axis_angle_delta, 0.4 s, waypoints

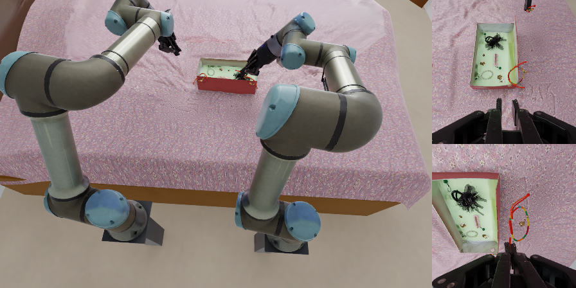R 602 -119 203, 4 57 -82, -100 5 -2, 3. L 690 176 215, -3 -50 -87, -100 7 0, 18. Camera -159 -45 1004, 46 2 -89, 6 -100 0

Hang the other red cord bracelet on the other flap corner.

right position: 3.6 -4.8 -3.4; rotation: 0.02 0.57 -0.82 10.5; gripper: 0.0
left position: 0.0 0.0 0.0; gripper: 1.8
